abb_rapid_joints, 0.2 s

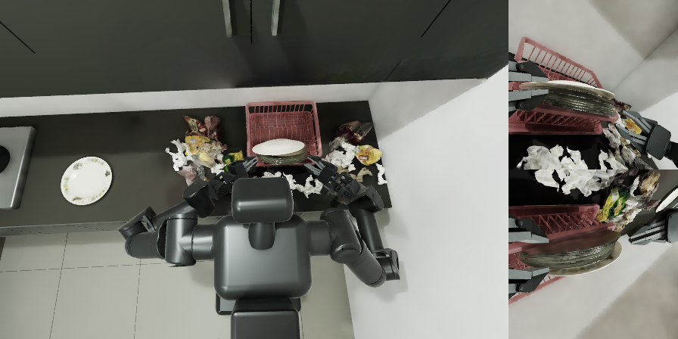R joints 34 -35 -15 -109 16 -38 28, 345 -238 159, 68 71 -20, 54 -30 79, 35. L joints -1 51 -48 -143 -16 33 -7, 349 14 191, 65 -69 -32, -66 -30 -69, 11. Camera -28 18 1238, 30 -1 -95, -3 -100 0
T_ROB_R: MoveAbsJ [33.9,-34.9,-14.5,-108.9,15.9,-37.8,28.3], vmax, fine, tool0;
T_ROB_R: g_MoveTo 35.2;
T_ROB_L: MoveAbsJ [-1.1,51.4,-47.5,-143.3,-16.2,32.7,-6.9], vmax, fine, tool0;
T_ROB_L: g_MoveTo 10.6;

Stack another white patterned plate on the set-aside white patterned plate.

T_ROB_R: g_MoveTo 34.2;
T_ROB_L: MoveAbsJ [-1.6,51.2,-47.5,-143.0,-16.2,32.6,-7.0], vmax, fine, tool0;
T_ROB_L: g_MoveTo 11.2;
